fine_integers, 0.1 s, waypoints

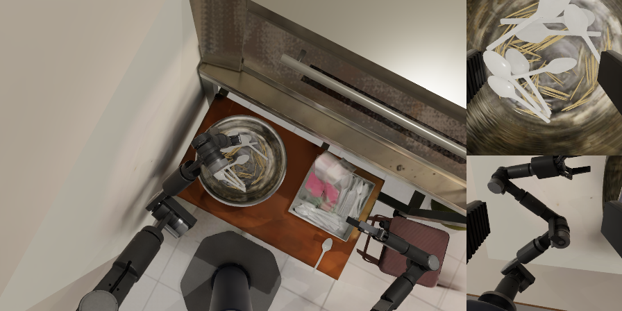R 544 -174 219, -1 98 21, -1 21 -98, 72. L 573 327 176, 14 -11 -98, 65 -74 17, 73. Camera 453 240 1517, 8 3 -100, 46 -89 1
54433,-17426,21918,-13562,27,146,7248,57327,32734,17614,27932,10569,1345,7319

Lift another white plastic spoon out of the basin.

54439,-17469,22016,-13589,-23,109,7480,54134,32898,14373,26639,15085,479,7477
